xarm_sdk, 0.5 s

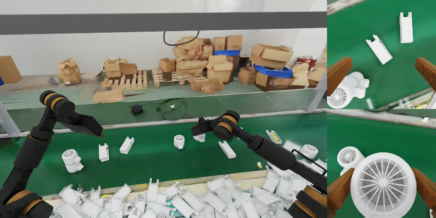R 671 -174 123, 61 20 -77, 32 -95 0, 59. L 589 331 172, 41 -11 -90, -26 -97 0, 72. Base. Camera 54 1 654, 84 1 -54, 1 -100 -1
right.set_servo_cartesian([670.9, -173.8, 123.3, 179.9, -40.0, 18.6])
right.set_gripper_position(693)
left.set_servo_cartesian([588.7, 330.8, 171.9, -179.8, -25.2, -14.9])
left.set_gripper_position(850)
base.move(0.0, 0.0, 0.0)

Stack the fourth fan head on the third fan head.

right.set_servo_cartesian([691.7, -115.7, 119.0, 180.3, -40.1, 18.3])
right.set_gripper_position(570)
left.set_servo_cartesian([588.7, 330.9, 171.9, -179.9, -25.2, -14.9])
